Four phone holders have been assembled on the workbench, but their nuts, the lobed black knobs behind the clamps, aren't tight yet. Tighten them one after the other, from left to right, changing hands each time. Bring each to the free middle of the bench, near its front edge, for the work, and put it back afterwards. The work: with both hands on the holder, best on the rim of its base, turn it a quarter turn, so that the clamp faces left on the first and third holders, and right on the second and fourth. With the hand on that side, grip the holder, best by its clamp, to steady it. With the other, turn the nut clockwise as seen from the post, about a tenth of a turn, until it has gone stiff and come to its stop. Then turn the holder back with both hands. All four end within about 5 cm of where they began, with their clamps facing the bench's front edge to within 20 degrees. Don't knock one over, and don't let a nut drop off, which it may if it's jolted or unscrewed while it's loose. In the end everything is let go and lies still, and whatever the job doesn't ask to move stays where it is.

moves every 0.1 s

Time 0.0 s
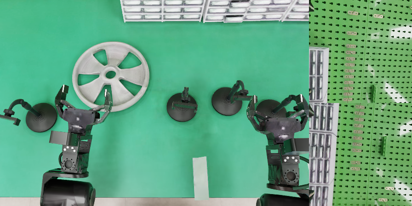C569 R585664325500484599600494499108e574687185 L460665331513473595599498486107e446688192

L495502495
L490504489498500500500
L477510475495500501500e466500472
L467513464493501501500e453497461
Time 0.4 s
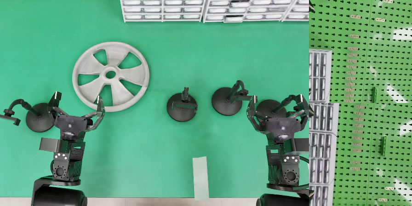C569 R585664325500484599600494499108e574687185 L454667325513476596599497486107e440688185

L461519453492502503500
L456521447491501503500
L450524448490501503500e460481443
L449524451490501503500e463476447
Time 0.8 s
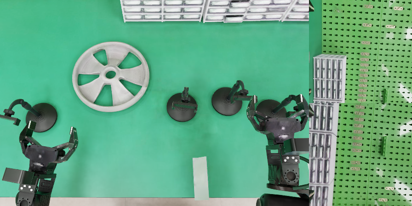C569 R585664325500484599600494499108e574687185 L438673308516487598599497484107e425684167

L447529462489501504460
L444534472489501503460
L439540485488500503460
L436544493488500503467
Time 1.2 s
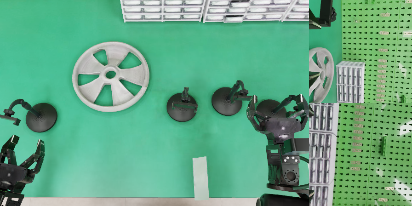C569 R585664325500484599600494499108e574687185 L417687297519503598598499481069e414676156

L443541505489501503481
L449538515491500503490
L466528527495500502500
L480523533497500501500
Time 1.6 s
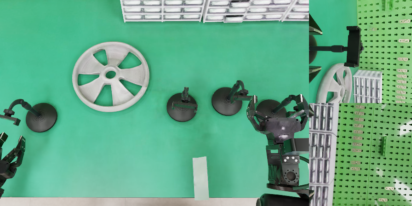C569 R585664325500484599600494499108e574687185 L397704303519517597598500480051e408675167

L493513529
L497506522
L500502512
L501500505
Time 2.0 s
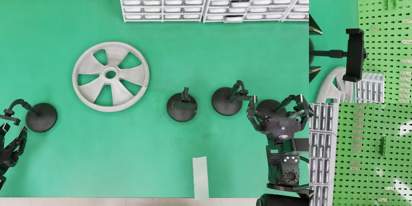C569 R585664325500484599600494499108e574687185 L396706310519517597598500480051e408676176

hold
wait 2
L502500505
L503500510
L506500521
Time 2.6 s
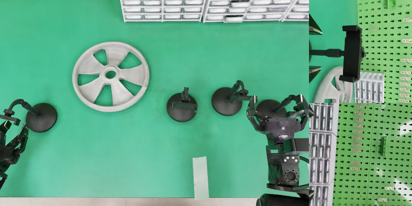C569 R585664325500484599600494499108e574687185 L396706312520517597598500480051e408676178

L508500530
L510499533
L509500533
L507502528
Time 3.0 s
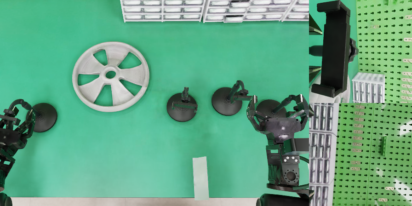C569 R585664325500484599600494499108e574687185 L400707325519518596598500480051e411677190

L505501523
L503501515
L503501510
L502501505500501500460
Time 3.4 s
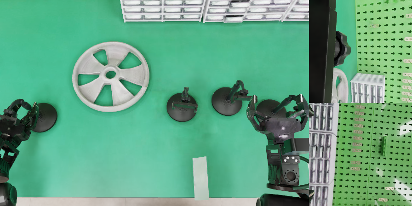C569 R585664325500484599600494499108e574687185 L401707331520517596598500480045e413677196

L501500502500501500460
L499500500500500500467
L499500500500500500485
L500500500500500500491
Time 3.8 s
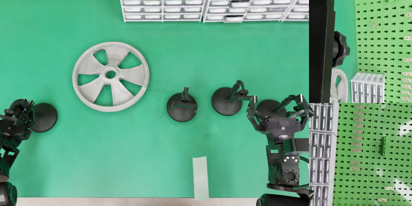C569 R585664325500484599600494499108e574687185 L402707331520517596598500479016e413676197

L500500500500500500491
L500500500500500500491
L500496500
L500492500
L500488500
